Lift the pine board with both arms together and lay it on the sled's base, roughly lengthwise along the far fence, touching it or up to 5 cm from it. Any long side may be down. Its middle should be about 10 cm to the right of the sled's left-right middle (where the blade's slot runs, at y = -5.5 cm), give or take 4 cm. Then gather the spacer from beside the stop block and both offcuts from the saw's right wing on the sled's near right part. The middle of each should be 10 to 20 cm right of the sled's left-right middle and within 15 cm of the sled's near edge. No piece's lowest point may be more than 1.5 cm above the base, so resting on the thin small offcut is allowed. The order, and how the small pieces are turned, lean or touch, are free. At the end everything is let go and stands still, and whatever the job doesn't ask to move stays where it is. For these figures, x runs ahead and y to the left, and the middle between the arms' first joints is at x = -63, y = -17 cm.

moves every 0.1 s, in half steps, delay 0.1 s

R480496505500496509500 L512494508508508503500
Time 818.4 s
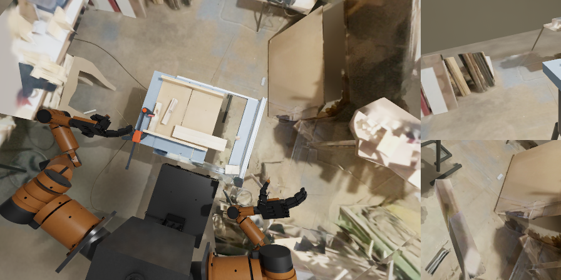C587 R604757195524563574404502529150e579748106 L359753301525559577590458503151e306745238

R462492509499494518500 L525488515517514508500
R427480518501488535500 L551474525531526514500e474464545
R396472528500482548500 L577462533544538519500e470444569
R390468533501480555500 L590456524551546525500
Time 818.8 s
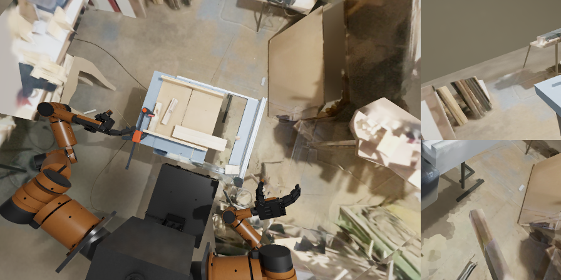C587 R591754199504567574404482522150e573748105 L368749306534545582592466480151e304739246

R389464536501478559500 L601450519556548525500
R393464536500478557500 L610450509557550524500
R399466538499480555500e457510564 L616450497558550526500e519404584
R407472541500482553500e477516599 L617454481558550526500e528402575
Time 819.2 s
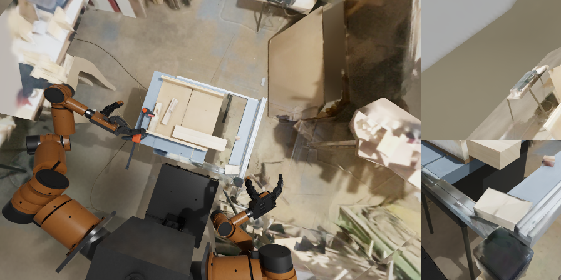C587 R567747206464561571419442508150e560749110 L391738309560518578579502439151e309725264

R410470548503482549500 L614462470559550528500
R415476550503482545500 L616466460560550525500
R418482551504484542500 L615472449559552523500
R422490551500486538500 L612482437557552524500
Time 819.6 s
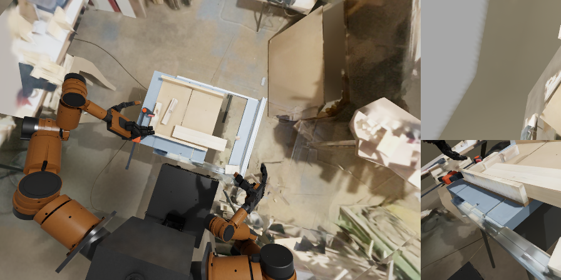C587 R547742216435541564446416498150e556750130 L417732302585502553546549425151e323708277

R423494553501486535500 L607492431557550524500e604448511
R425500552502488532500 L598506426559550523500e597452500
R427506551499488527500 L588516422557550524500
R432508549499490522500 L573526424552548522500
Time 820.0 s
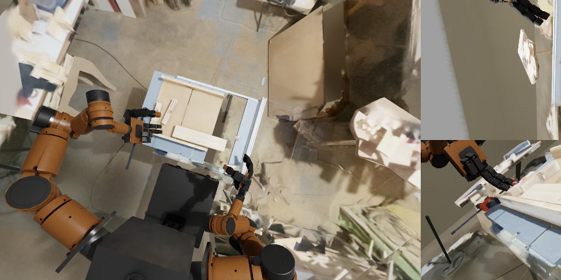C587 R529742228420520556471404494150e555749143 L439732287598505517505584447151e346698278

R438510546498492521500 L563530431549544519500
R458508533500494513500 L543524449533530514500
R476506520501498506500 L525516469519518509500
R486504509e507498515 L511508486511508504500
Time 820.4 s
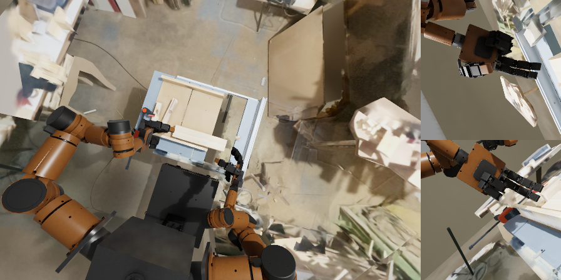C587 R518744237415510552484401493150e555748148 L450738274598516492482596477151e361696274

Re508498512 L503502497
hold
hold
hold
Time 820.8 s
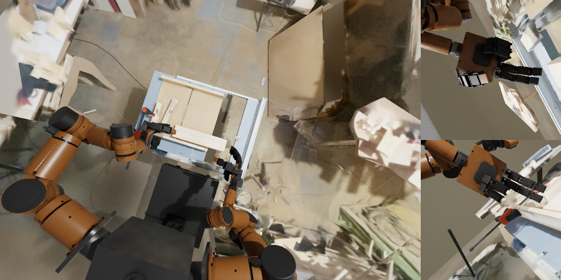C587 R517744237415509552485401493150e555747149 L451739273598517491481596480151e363696273

R495518503 L505516497
R491536504 L512534497
R488546503 L514544496
R486548504e531504501 L513548494
R490538502e534500513 L511536495
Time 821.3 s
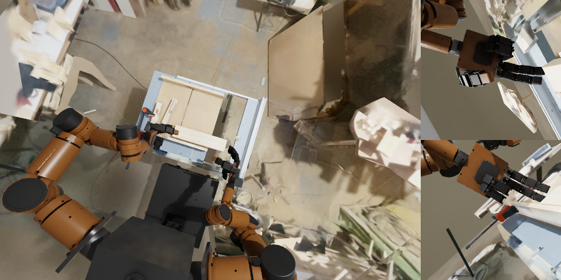C587 R514752238415508552486401493150e557749146 L454746273598517491482596480151e363699271

R495526503 L507524497
R482510504 L515510493e515520484
R470500507 L526500490e528516479
R465496510e492486539 L532498488
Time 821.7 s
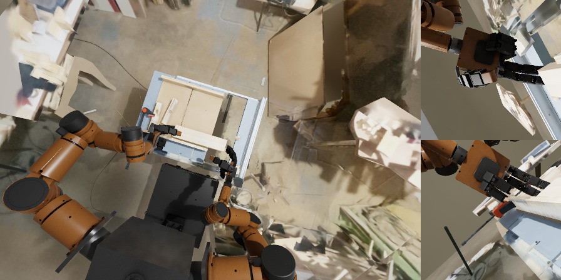C587 R511756239415509552485401493150e560748149 L457750272598517491481596480151e366703269

R466494511e496484544 L531498490
R481482507 L517484494
R494472501 L505472496
R498458501 L502458499e512492497
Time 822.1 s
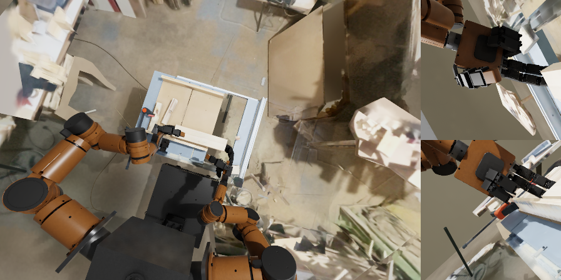C587 R506754241415510552485401493150e558745155 L461748270598518491481596480151e370702266

R498444501e490480544 L502446499e514486498
R496452502e493480543 L504454498
R497460503 L503462501
R498480501 L502480499
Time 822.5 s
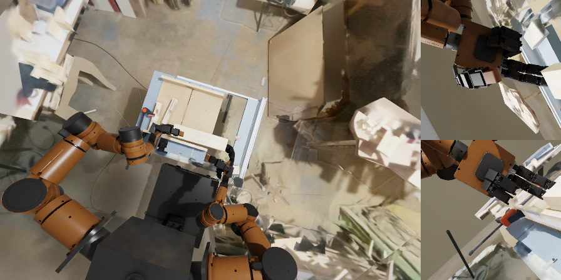C587 R506744241415510552485401493150e556742162 L461738270598518491481596480151e373699266

R498496501 L502494499
hold
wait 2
R502498514 L502500514
R504498529 L503500530
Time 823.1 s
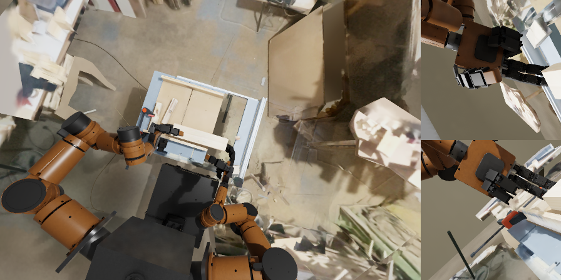C587 R506742241415509552485401493150e555741164 L462737271598518491481596480151e372697267

R506498552501498502500 L501498555498502496500
R510498570 L501496574499502494500
R516496587502498504500e538472553 L501496594499500494500
R516496603502496504500e545464561 L501496607497502495500e475508514
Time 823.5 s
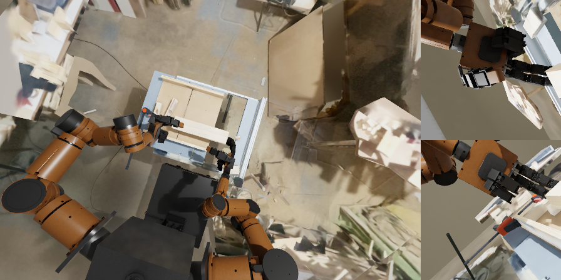C587 R507742254414508551487401493150e558738170 L462736284598514489484597480151e368697270

R518494606503498501500 L501498612499502494500e482512508
R518494606503498503500 L502500609498500492500
R517496604502498504500 L500496610497500495500
R519496604502498504500 L501496612497502495500
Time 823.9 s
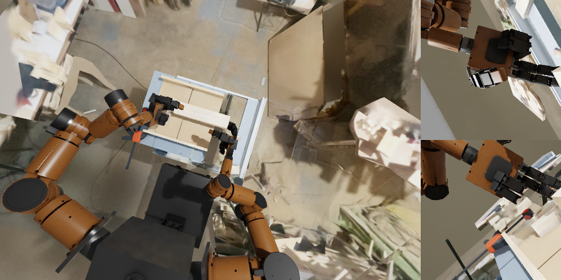C587 R511742278413505549489401491150e564730181 L463736309599510486487597479151e364696273

R517498600503498503500e516454543 L503500607499502494500e518490496
R518504595502498504500e507452539 L503504598499500494500e530488493
R512526565 L504528562497500495500
R508548536 L503546536
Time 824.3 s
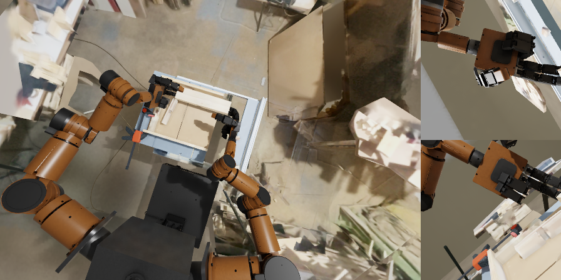C587 R514744299412502547492401489150e566722189 L463737331599506484491597479151e367693272

R502548514 L500550515
R499540503 L501542502e504532489
R498532501 L500532500e506530489
R499522498 L501522497
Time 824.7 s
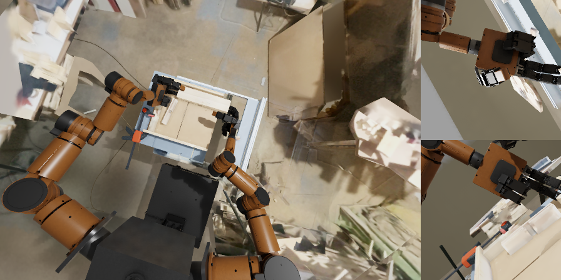C587 R515753302412502547492401489150e565723188 L463747335599506484491597479151e369696271

R499510498 L501510497
Re508496503 L501504497
Re508496503
hold
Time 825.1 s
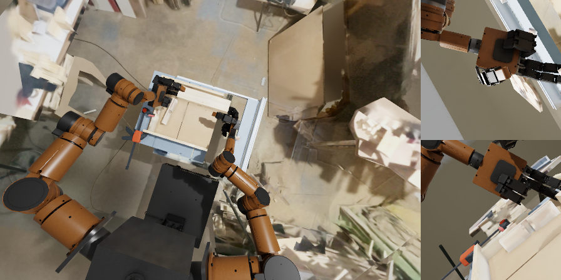C587 R515755302412502547492401490150e566723188 L463748334599505485492597479151e369698270

hold
hold
R522498494 L477498506
R544496486 L454496515
R539490489 L462486513
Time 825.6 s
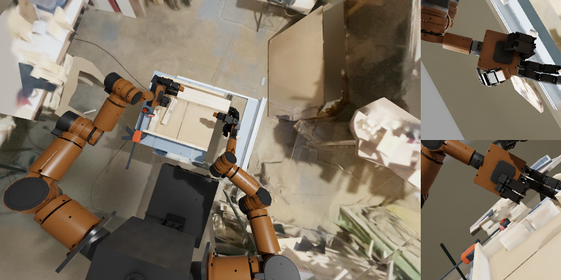C587 R518754301412502547492401489150e568724188 L460748335599505484492597478151e367698271

R523482494 L479472507
R521464493500494491494 L476452524484482494489
R521452488500486480494 L466436542471464489489
R531482486500476462486 L465464543461454487486e525448506
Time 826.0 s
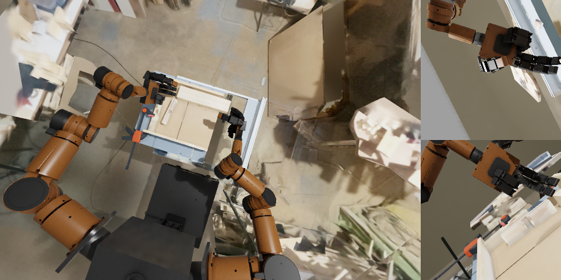C587 R524749298410508543487401489144e575723187 L453740340600501494497595469140e364695274

R540516486498466448486 L460500543453446484486e529442502
R543528489496464444487 L462520528450444483487
R545528492499464445487 L460528518450444483487
R542528496499464445487e515494500 L462534504449444484488
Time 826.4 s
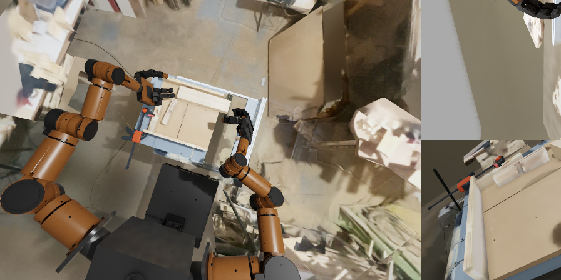C587 R532752295412545518453414483117e582719190 L444741348592496538527577442113e368684276

R540526497496466444489e504496500 L464534494449444484488
R533524496497466446490 L467534486449444484489e487564501
R532520498499464445490 L468536479450444483490e490600493
R531518497498464444491 L473540471451442485491e483600488
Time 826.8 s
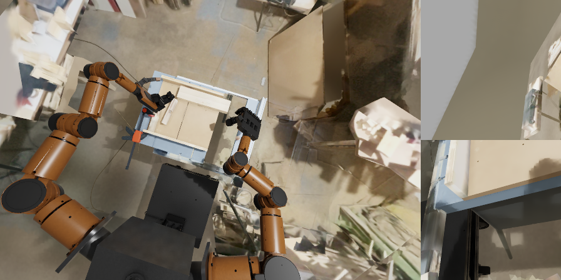C587 R540758294439579494427441466094e585717190 L436748346566509575564545438090e366686277

R529516496496464444491 L473540466450444488492
R524516495497464446493e498506496 L481534463450446483493
R523516494499462445494e498512492 L485528463450444483493
R520518491497464446494 L491522460451444485493
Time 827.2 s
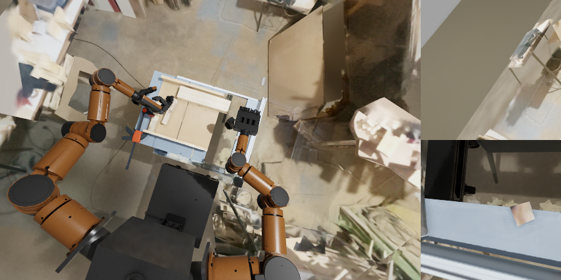C587 R546761293484597480421475443078e586715191 L430755339529537588592515463074e365705272

R523516492496464444494 L494518459451444485494
R520514491497464446494 L496516462453446484494
R520514491497466451495e508514488 L499512465455448483495
R520514491497470455500e507520486 L500508467456450485500
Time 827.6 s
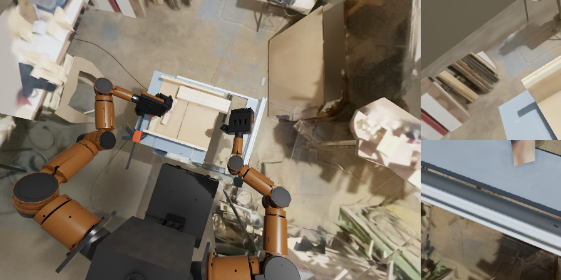C587 R551765291532593480437505422066e588715190 L429759330498568573600498505061e370717263

R515514489497474460500 L502506471461452487500
R512508492498482472496 L502502479473466490495
R507506497500488485500 L502502486484482494495e494522483
R504504498500494491500 L500502496492492497500e487516495
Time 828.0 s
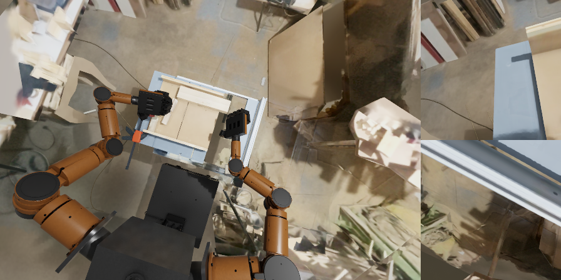C587 R554767289558580487455519413062e590717188 L429759325485586550593495537056e376722255

Re495512494 L498504501
Re495510494
hold
hold
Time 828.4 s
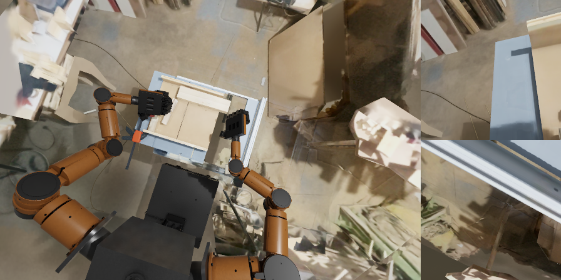C587 R554767289561579488457520412061e590718187 L429760324485587548592495538056e375723254

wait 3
R498504492 L505504487500506500500
R496506482 L509508476500514500500
R491514462 L517520457500526500500
R488522446 L526528437500534500500
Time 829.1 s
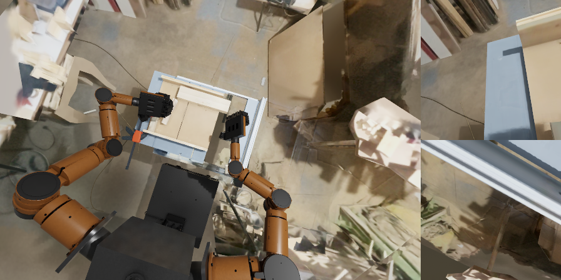C587 R554768285560579488457520412061e591720186 L431761320490586549595495530056e374724254

R488530440 L519542451498524501500
R488534435e505538463 L510554473500514500500e480514500
R496540453e504534465 L503550488500508500500e478516501
R502548471 L498546496
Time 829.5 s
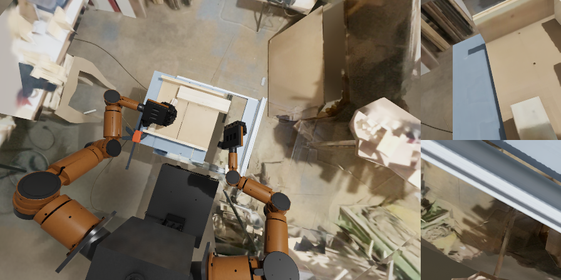C587 R551775273560579488457520412061e592726180 L435771311498586550599494514056e372726254

R506540484 L499532498
R506532495 L499522498
R504522498 L504512498500500500492
R502518499 L506504495500500500492
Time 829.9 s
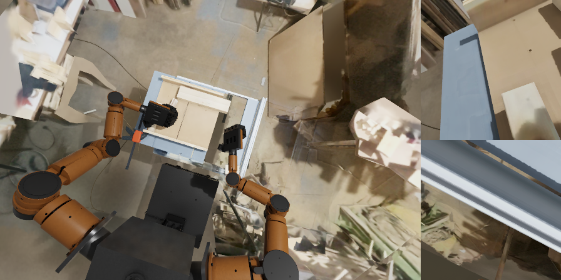C587 R552782270560579488457520412061e593729177 L435777311498586550599494513052e370727254

R502512504500500500482 L508502494500500500491
R503504507500500500482 L509502496500500500492
R503502505500500500485 L504502498500500500491
R501500502500500500485 L500500500500500500492
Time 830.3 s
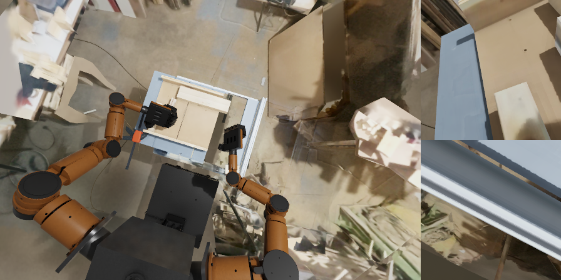C587 R553785271560579488457520412036e592729176 L436778310498586550599495513035e371727253

hold
hold
hold
hold
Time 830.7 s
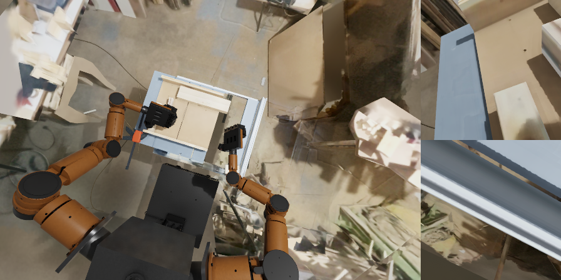C587 R553785271560579488457520412028e592729177 L436778310498586550599495513030e371727253

hold
R500484500 L500500500500500500494
R500468500 L500500500500500500494
R477446502499500507500 L500486500
R455426503497502512500 L500474500
R422448507495502522500 L502448499
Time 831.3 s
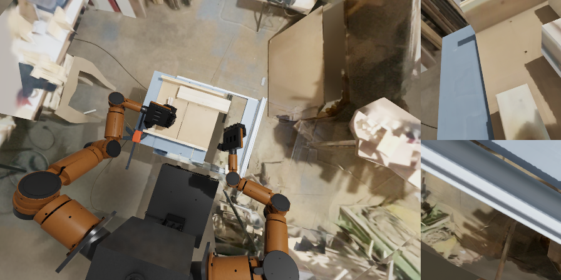C587 R550775271558580487456517412027e592727179 L436776310498586550599495513025e371727253

R392474510492500530500 L500424500
R419484506494500520500 L501438502
R449490504497502512500 L502458504
R474496501498500505500 L501480502
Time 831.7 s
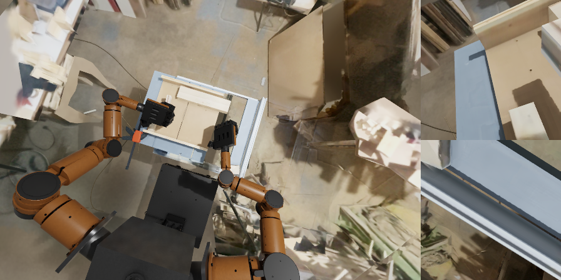C587 R532770272544588482453506412028e583725184 L436763310498587550599495513025e373724254

R494498501 L500496500
hold
hold
hold
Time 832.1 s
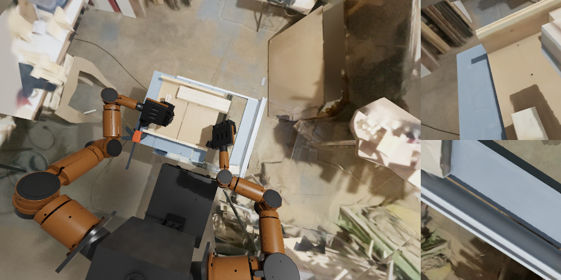C587 R530769273543589482453504412028e581725185 L436761310498586550599495513025e374723254

R485500500498502505500
R470500503498502510500
R436500505495500518500
R409500507491500524500
R400504507492502526500
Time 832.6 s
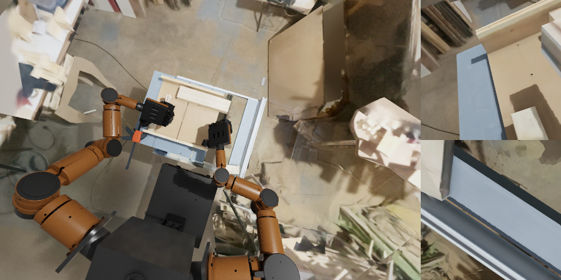C587 R519770273532592478452496412028e575725186 L436761310498586550599495513025e374723254

R397512506493502528500e434502500
R437534502496500515500e456510490
R478554501498500505500
R496542500
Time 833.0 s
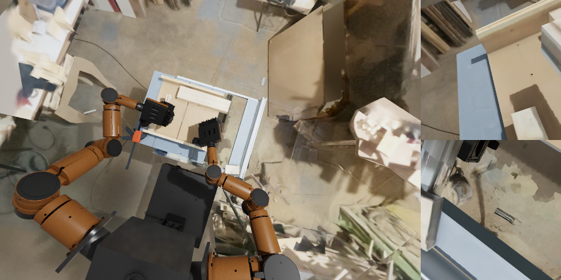C587 R503775275517595474453485413028e565725186 L436761310498586550599495513025e374723254

R501526497
R500512500
hold
hold
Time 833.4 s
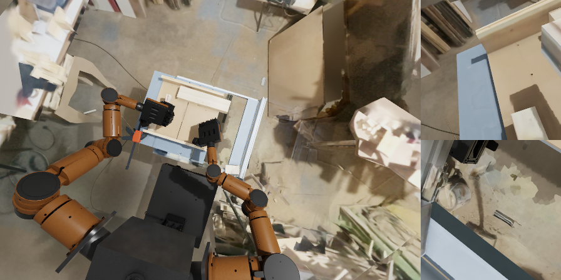C587 R503780275517595474453484413028e564726184 L436761310498586550599495513025e374723254

hold
R497500495500500500528 L516502491
R497498493500500500528 L531502481499500503500
R498480496500500500507 L558506464501500506500
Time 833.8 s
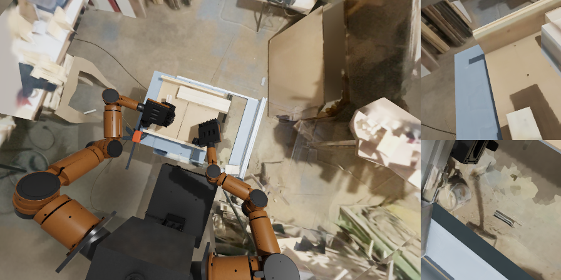C587 R502780274517595474453485413052e564726184 L438762309497587550599495514025e376723252

R499462498 L583508451503500505500
R521444475504500500507 L600508439503500505500
R545430450509498500507 L608508433503498505500
R581462417513498500513 L611508431503500505500e528494461
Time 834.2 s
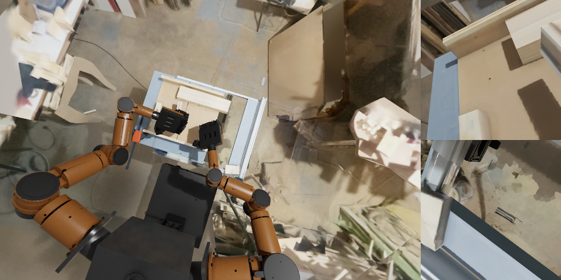C587 R505770269518595476453487413062e571727183 L457764298492585551599500515025e384722244

R610496390515498500512 L611510431501500506500e521488475
R619512386515496500512 L600516436503500507500
R618514388517496499509 L599516437503502505500
R611518396514498498507 L563536460
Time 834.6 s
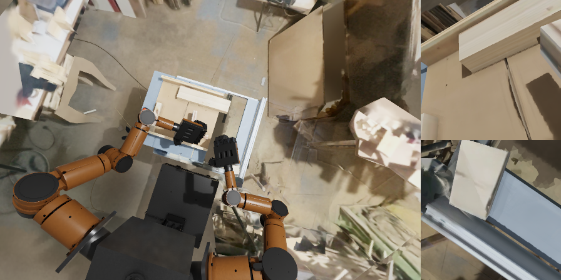C587 R528766247518598490456499410083e596735165 L481767283487584553599505516025e391719237

R602518407514498498505 L525554482e489504514
R575514434509498496500 L507544492e480512518
R549514458505498496500e540486429 L498530501
R522506481e515498456 L498512501
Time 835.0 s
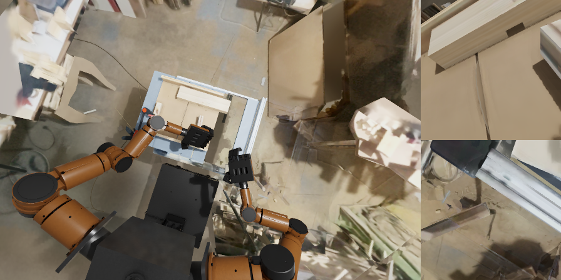C587 R546769230519598500457508410089e617733143 L487776279488584553599505515025e391718237

R509504496
hold
hold
hold
R494504483 L496500502501500502528
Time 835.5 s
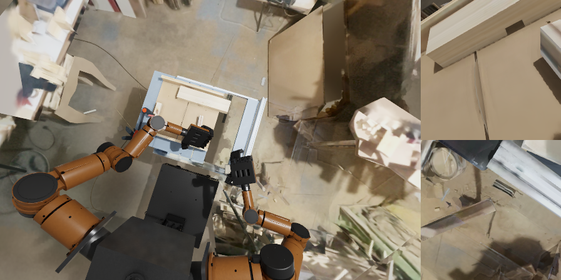C587 R548770228520598501458509410089e618732138 L487777279488584553599505515025e391718238

R488510468 L492498502501500502528
R478528446 L496488502500500500507
R471540427e475524441 L498480501
R482552451e481518449 L496458502e483506516
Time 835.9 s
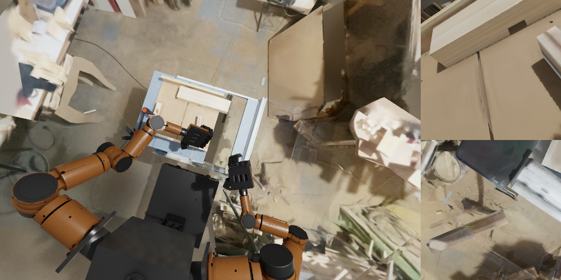C587 R545773219520598501458510410089e617734133 L486775280487584553599506515052e390718238

R495560480 L495442504e481502522
R499542494 L457442526503500501510
R499526498 L424444541502500499510
R500514504500500500480 L405460552502500499513
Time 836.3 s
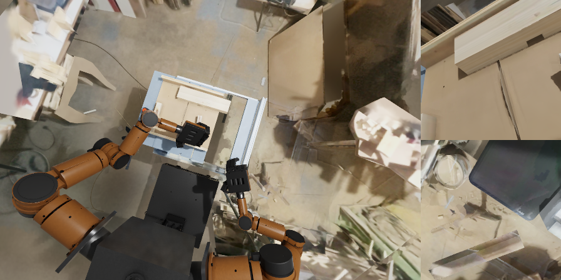C587 R543783215519598501457509410089e614736128 L479763283487584552599506515061e385720242

R502506510500500500480 L395470559500498500510e438526546
R502502508500500500484e493504490 L394472562503498501510e437518549
R501500502500500500484e492506484 L395474559503500501508
R500488500 L401476557500500500508
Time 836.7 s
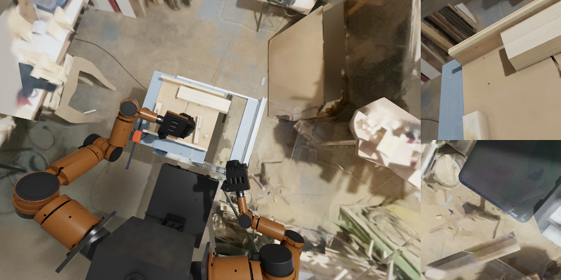C587 R543785216519598501458509410055e614737127 L457755295487584553599506515080e373725251

R500474500 L404476555500500500505
R498450501 L417480549
R498430501 L431484541
R483430525496498502500e475518507 L454490525501498502505
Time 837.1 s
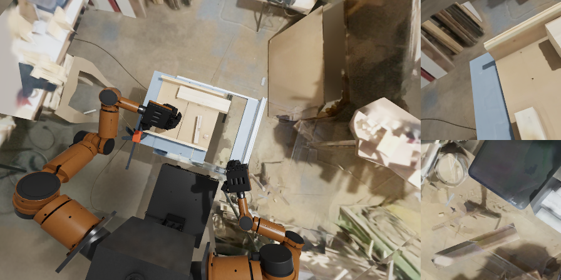C587 R543776216520598501458509410054e613738127 L437750306487584553599505515086e364725259

R470434549495494503500e460528532 L474494516501498502505
R458450568496492506500 L488496508
R453470579496490506500
R466480560497494503500
